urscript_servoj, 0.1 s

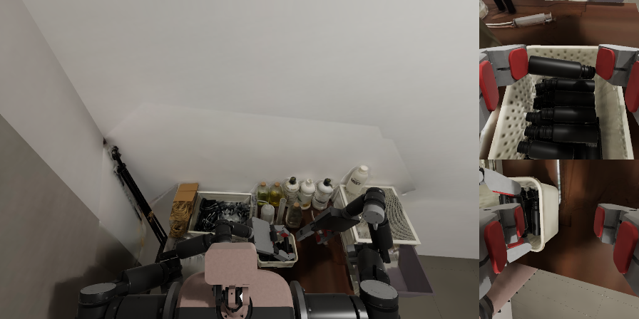R joints -45 68 -103 118 74 -130 -121, 355 -334 154, 4 37 -93, 0 -93 -37, 95. L joints -122 -122 162 -71 -25 62 6, 340 -245 114, 9 -73 -68, -100 -5 -7, 70. Camera -126 -27 1223, 69 2 -73, 0 -100 -2
servoj([-0.7872, 1.1793, -1.8053, 2.0607, 1.2874, -2.2730, -2.1174]) # right
rq_move(27) # right
servoj([-2.1360, -2.1363, 2.8265, -1.2419, -0.4297, 1.0850, 0.1001]) # left
rq_move(87) # left

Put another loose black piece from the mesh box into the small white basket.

servoj([-0.7877, 1.1786, -1.8082, 2.0553, 1.2885, -2.2757, -2.1233]) # right
servoj([-2.1167, -2.1453, 2.8142, -1.2402, -0.4106, 1.0956, 0.1135]) # left
rq_move(99) # left
